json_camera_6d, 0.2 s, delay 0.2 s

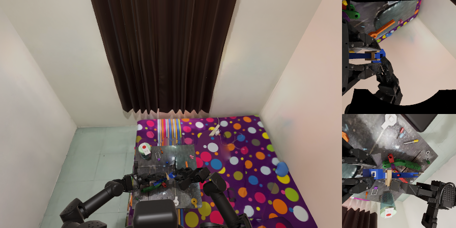R 24 412 1181, -61 29 73, -42 -91 1, 27. L -45 408 1180, 97 -16 20, 18 -9 -98, 34. Camera 1335, 2 -65 -76
{"right": {"position": [0.024, 0.412, 1.181], "rotation": [-0.669, 0.302, -0.680, -0.421, -0.907, 0.011], "gripper": 0.027}, "left": {"position": [-0.045, 0.408, 1.180], "rotation": [-0.173, -0.983, 0.055, 0.183, -0.087, -0.979], "gripper": 0.034}}

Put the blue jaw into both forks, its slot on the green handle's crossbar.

{"right": {"position": [0.029, 0.423, 1.186], "rotation": [-0.693, 0.233, -0.683, -0.394, -0.915, 0.087], "gripper": 0.000}, "left": {"position": [-0.056, 0.413, 1.179], "rotation": [-0.171, -0.984, 0.059, 0.185, -0.091, -0.979], "gripper": 0.035}}
